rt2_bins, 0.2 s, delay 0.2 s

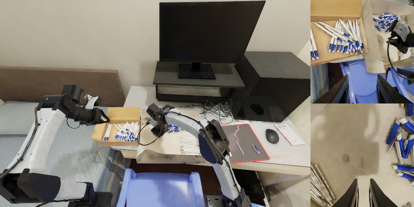R 333 -1 67, 12 13 -98, 77 -64 1, 18. L 285 266 269, 34 -45 -82, -15 -89 43, 39. Camera -105 -14 791, 70 4 -72, 3 -100 -3

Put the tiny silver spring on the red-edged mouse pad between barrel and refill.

0 127 127 121 125 130 128 207 128 128 128 128 128 128 152
